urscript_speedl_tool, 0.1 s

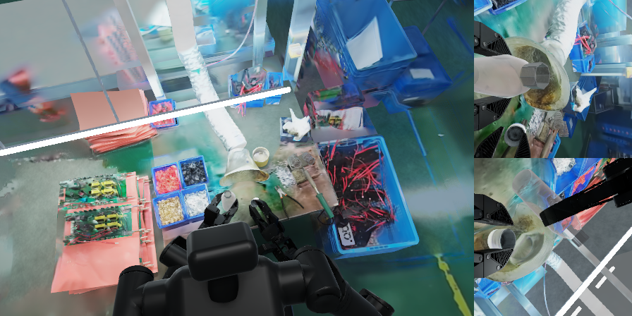R 51 1253 356, -52 5 85, 58 -71 40, 34. L -55 1243 375, 43 43 80, 88 0 -48, 55. Camera 1380, -2 91 41, 100 2 0

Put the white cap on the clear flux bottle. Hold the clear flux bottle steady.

speedl(in_tool([0.083, 0.078, 0.012, 0.04, 0.61, -1.49]), a=5) # right
rq_move(204) # right
speedl(in_tool([-0.011, 0.004, -0.002, 0.00, -0.01, -0.03]), a=5) # left
rq_move(155) # left
